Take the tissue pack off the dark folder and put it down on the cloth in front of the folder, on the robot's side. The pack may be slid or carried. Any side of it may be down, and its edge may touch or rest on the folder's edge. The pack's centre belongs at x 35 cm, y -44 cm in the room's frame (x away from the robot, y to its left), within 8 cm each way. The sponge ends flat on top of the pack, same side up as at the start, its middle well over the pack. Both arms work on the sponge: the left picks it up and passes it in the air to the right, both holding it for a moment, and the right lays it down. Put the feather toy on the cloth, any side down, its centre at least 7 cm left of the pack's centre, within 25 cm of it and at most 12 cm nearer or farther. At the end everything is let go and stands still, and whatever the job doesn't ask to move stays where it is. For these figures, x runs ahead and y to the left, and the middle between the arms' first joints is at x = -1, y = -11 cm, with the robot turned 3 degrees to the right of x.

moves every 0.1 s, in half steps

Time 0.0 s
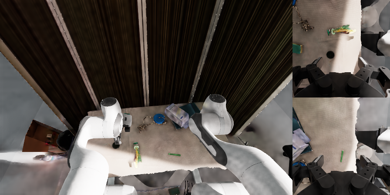C548 R578710357500600498502498400085e580623241 L456709355501600500500500400085e455623238

R494510524500506500500 L498514519501490498500
R487518548500512500500 L495530538505480495500
R481528573500520500500 L493546555504468493500
R473538591498524500500 L491562564503462489500
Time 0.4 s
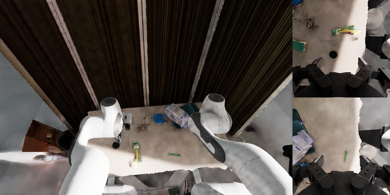C548 R577711362501600501497501400085e580621245 L455711361502600504508504400085e455622241

R471540592496524501500 L490564560502464489500
R470542596494524501500 L490566560502462489500
R471542600494526501500 L490564562502460489500
R474538595494524501500 L492556560503462489500
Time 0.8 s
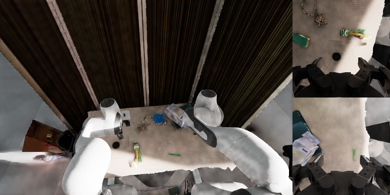C548 R574716374501600501486501401085e579617259 L454720369505600507525506403085e456618252

R475540599494526501500 L493556564503462489500
R473542601495526503500 L492556568503462489500
R474540597497526503500 L493552565503464489500
R475542599497526503500 L492554568502462489500
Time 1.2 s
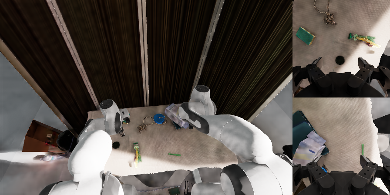C548 R571721386501600500475501403085e578615274 L453727378508599512541508409085e455616263

R473542601497526503500 L492556570502462489500
R474540597497524503500 L492554568502464489500
R475542599497526503500 L492558570503462489500
R476544603496526501500 L491560572503460489500
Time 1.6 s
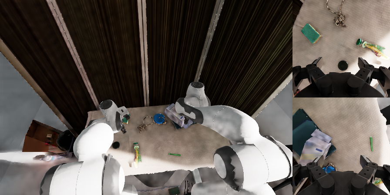C548 R567725398500600500465500406085e577616288 L451734387510598517557508418085e455615275

R477542598496524501500 L492558568503462489500
R477544600498524500500 L492558570503462489500
R478546604498526500500 L491560572503462489500
R479544600498524499500 L492558568503464489500
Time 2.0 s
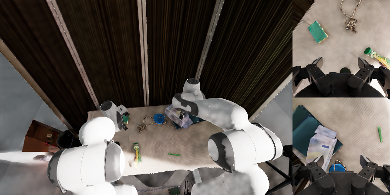C548 R564729410499600500454499411085e577619301 L450741396511597522570508429085e454616287

R480544602498524499500 L493560572503464489500
R478546604499524496500 L495562573503462489500
R477544600499522496500 L497558571504464491500
R476544603499522496500 L497560573503464489500
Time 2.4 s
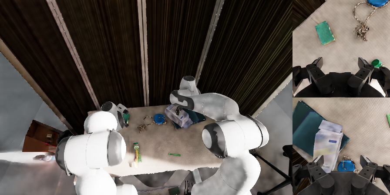C548 R561734422498600500444499417085e576624313 L448748405511596527582507443085e453619298

R474546605499524496500 L495562573503462489500
R479544600497522497500 L497560571503464489500
R481544597497522497500 L495560571504464491500
R485542590497522497500 L498558566504466491500
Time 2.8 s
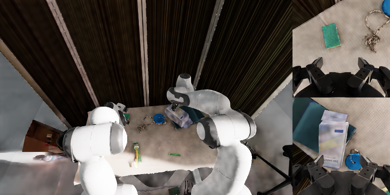C548 R557739435498600502436500423085e575631324 L447755414510595531590505457085e453623309

R487538581495520495500 L499554562504468491500
R490532570495516495500 L501548553504472491500
R494524551495512495500 L502536541502480493500
R498522544495510495500 L502530534502484493500
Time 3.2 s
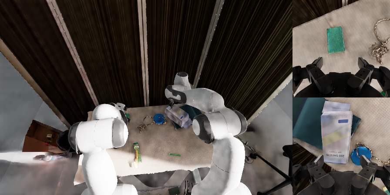C548 R554742444497600502430499428085e574637332 L446760420509594534595503468085e452627317

R499518537494510493500 L501526531503484495500
R500518533494508493500 L501524529503484495500
R499518531497508495500 L502524524501486496500
R499518529497508495500 L501524522501488496500
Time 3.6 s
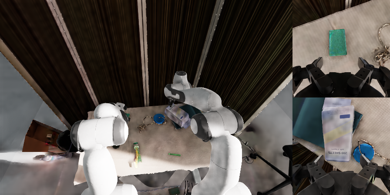C548 R554743447497600502428499431085e573640335 L446762423508593535596502473085e452629320

R500518527497508495500 L503522522501488496500
R500516527495506495500 L503522522501488496500
R502516524495506495500 L503520520501488496500
R502514518495504495500 L504518516501490496500
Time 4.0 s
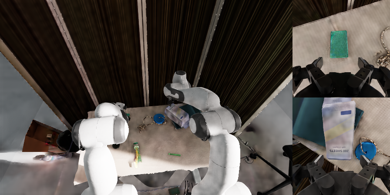C548 R553744450497600502426499432085e573642337 L445763425508593536597501476085e452631322

R503512514495504495500 L505514511501492498500
R504512509495504495500 L506512509501494498500
R504510507497504495500 L506510507
R503510505497502495500 L508510506
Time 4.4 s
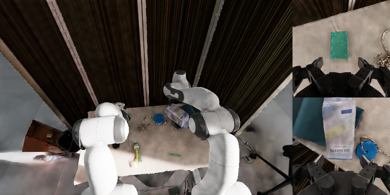C548 R553745451498600501426499433085e573644338 L446764426508593537598501478085e452632323

R503508505497502495500 L505510505
R501506504 L503508503
R501504504 L500504502
hold
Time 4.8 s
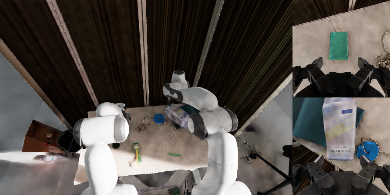C548 R553746452500600500425500434085e572645339 L446765426508593537598500479085e452632324

hold
hold
hold
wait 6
R488508511500500500461 L496516507
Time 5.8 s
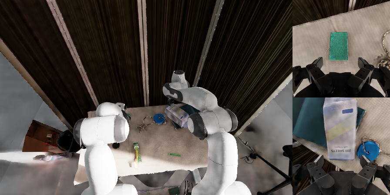C548 R553746452500600500425500434084e572646340 L446765426508593537598500479085e452633325

R476520527500500500461 L492534516500498500500
R460534547500500500464 L492558527
R448548564500502500473 L493580537
R448550566500502500482 L495582538
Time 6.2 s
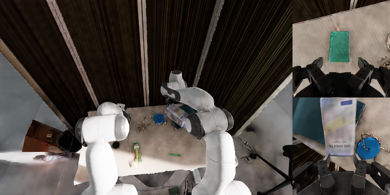C548 R548749456500600500425500434051e570651343 L446771428507593537598500481085e452636328

R454564567500502500491 L495576538
R460574565 L496568536
R469572559 L495554532
R478576546 L496536526
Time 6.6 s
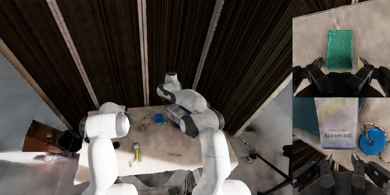C548 R542759462500600499425499434046e567662349 L446780432507593536598500482085e451643335

R488574536 L495520520
R494566526 L493510514
R497556523 L494504510
R497540523 L494504508
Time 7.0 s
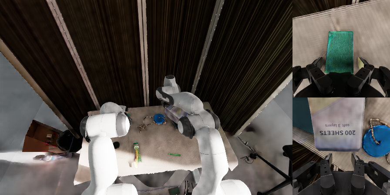C548 R542768463500600497425498434046e566670352 L446781433507593537598500482085e450645336

R497532523506502501500 L493504506
R497528523506502501500 L495506505
R495526522508500500500 L497506503
R495526522508500500500 L499504502
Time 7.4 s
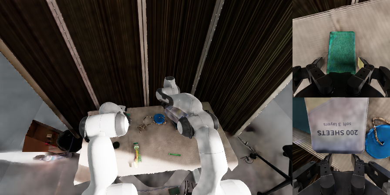C548 R542772463500600497425498434046e566672353 L445782433507593537598500480085e449645337

R495526522509500502500
R497526521507500502500
R499526521507500502500
R499520521507500502500
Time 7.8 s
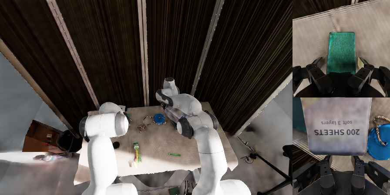C548 R542774463501600497425498434046e565674353 L445782434507593537598500480085e449646337

R497514521507500502500
R497508521507500502500
R497506521507500502500
R496506519507500502500
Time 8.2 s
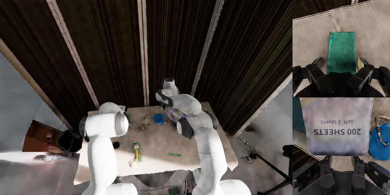C548 R542775463500600497425499434046e565674354 L445782434507593537598500480085e449646337

R496508519507500502500
R498508517
R498506511
R499504506
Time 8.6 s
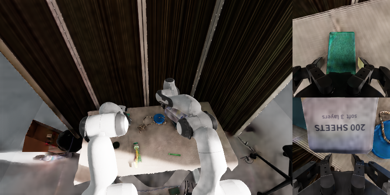C548 R541776465500600500425500434046e565676354 L445782434507593537598500480085e449646337

hold
hold
hold
hold
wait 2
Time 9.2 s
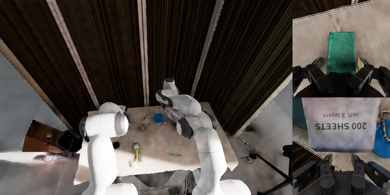C548 R541776466500600500425500434046e565676354 L445782434507593537598500480085e449646337

R511498485 L500500498500498500460
R523498470 L500498498500498500460
R543498450500506500500 L500498498498498500460
R563496431498512500500 L501498498498500500460
